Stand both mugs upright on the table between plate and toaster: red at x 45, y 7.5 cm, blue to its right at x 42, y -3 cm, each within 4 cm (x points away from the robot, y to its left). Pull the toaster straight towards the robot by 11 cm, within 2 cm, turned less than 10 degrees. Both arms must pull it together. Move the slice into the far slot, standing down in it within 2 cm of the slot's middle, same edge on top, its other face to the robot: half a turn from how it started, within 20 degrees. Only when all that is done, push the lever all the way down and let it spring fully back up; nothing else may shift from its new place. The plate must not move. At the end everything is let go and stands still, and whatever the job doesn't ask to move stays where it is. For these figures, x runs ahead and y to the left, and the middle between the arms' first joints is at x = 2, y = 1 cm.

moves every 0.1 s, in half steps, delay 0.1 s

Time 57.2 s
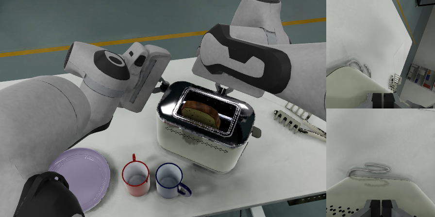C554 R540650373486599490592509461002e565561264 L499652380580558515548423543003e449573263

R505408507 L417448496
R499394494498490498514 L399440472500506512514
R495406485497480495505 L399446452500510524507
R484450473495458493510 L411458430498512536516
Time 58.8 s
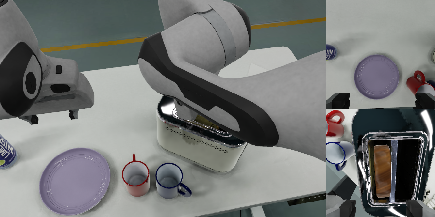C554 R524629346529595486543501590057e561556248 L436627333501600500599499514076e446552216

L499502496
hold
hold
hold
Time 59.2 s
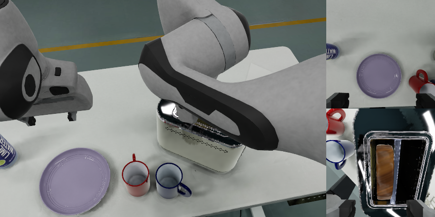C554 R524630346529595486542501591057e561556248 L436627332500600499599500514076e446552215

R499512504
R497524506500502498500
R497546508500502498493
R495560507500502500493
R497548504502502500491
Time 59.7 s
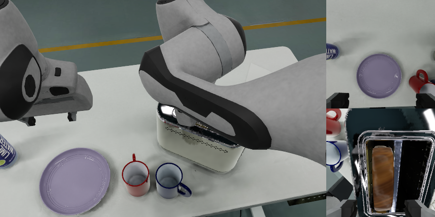C554 R524638347529595486543501590044e560556250 L436627332500600499599500514076e446552215

R500530502
R500508502500500500471
R500502500500500500479
R498500502500500500490
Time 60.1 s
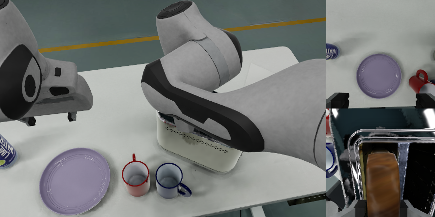C554 R524642347529595486543500590015e560557252 L436627332500600499599500514076e446552215

hold
hold
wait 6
R500486500
R502470500
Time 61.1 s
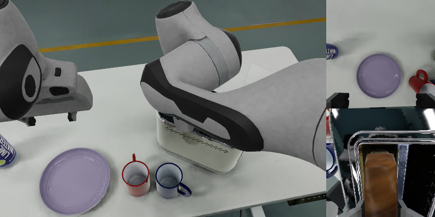C554 R523641347529595486543500590018e560557251 L436627332500600499599500514076e446552215

R502430498
R503400496
R501392496
R500406498498502500500
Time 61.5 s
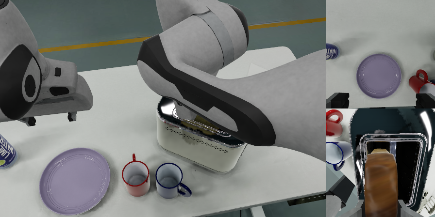C554 R524621347529595486544499590018e560556249 L436627332500600499599500514076e446552215

R502450502498524500500
R501478504500546502500
R504500511500570502500
R504500511500588502500
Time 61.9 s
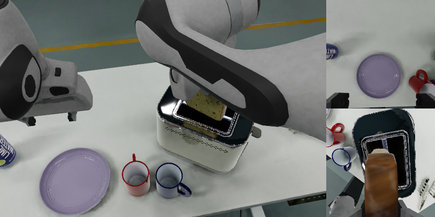C554 R525616348521595476577499564018e561557252 L436627332500600499599500514076e446552215

R502494511498594502500
R502496511498596502500
R502498511500598502500
R502498511500598502500
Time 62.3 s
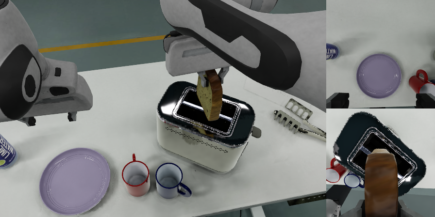C554 R525616351502594467600499504018e562558255 L436627332500600499599500514076e446552215

R502500511502596502500
R503502509502596500500
R503504509502598500500
R503506509502598502500
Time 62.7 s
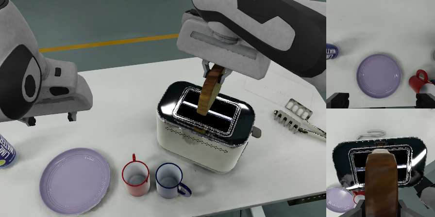C554 R526616354480595475576499435018e565556251 L436627332500600499599500514076e446552215

R505506509502598502500
R507508509502598500500
R505508509502596500500
R505508509502596500500
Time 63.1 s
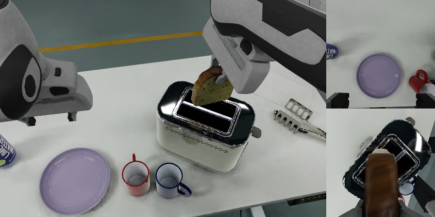C554 R528617357468595498502499400018e567554242 L436627332500600499599500514076e446552215

R505508507502582500500
R505504507502566500500
R503504505502544498500
R504502503502526498500
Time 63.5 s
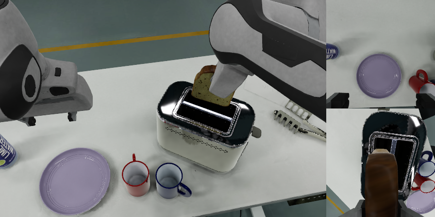C554 R528618359470595513460499408018e568553236 L436627332500600499599500514076e446552215

R502500498500512500500
R504498499
R504498499
hold
